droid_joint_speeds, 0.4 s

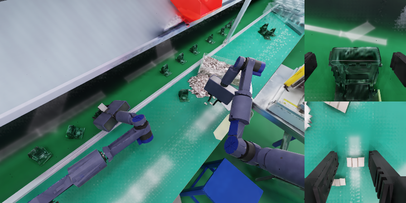R joints -36 92 118 -78 -16 105 26, 641 -461 15, 0 0 -100, -82 -58 0, 28. L joints 28 119 -36 -43 36 102 -102, 612 153 49, 52 63 -57, 77 -64 -1, 72. Base. Head -8 55. Camera 219 -11 678, 56 -13 -82, -14 -99 6

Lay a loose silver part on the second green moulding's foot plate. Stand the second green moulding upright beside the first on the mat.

[-0.02, 0.00, 0.00, 0.00, 0.01, -0.01, 0.00, 0.66, 0.00, 0.00, 0.00, 0.00, 0.00, 0.00, 0.00, 0.12, 0.000, 0.000, 0.000, 0.00, 0.00]
